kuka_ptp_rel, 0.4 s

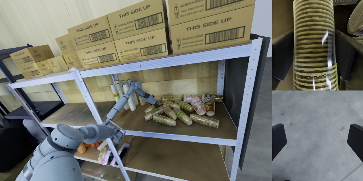R joints 114 -76 -88 -78 16 51 -6, 563 -421 -287, 57 -2 -82, 0 -100 3, 88. L joints -138 -53 90 -80 -44 85 9, 695 701 32, 47 -11 -87, -8 -99 8, 45. Base. Head 54 32. Camera 145 33 613, 47 78 -41, 77 -59 -24

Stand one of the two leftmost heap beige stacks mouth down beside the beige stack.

R: GRIP(86.8)
L: PTP_REL {A1 -4.84, A2 4.02, A3 10.35, A4 -0.49, A5 3.67, A6 3.68, A7 10.61}
L: GRIP(42.8)
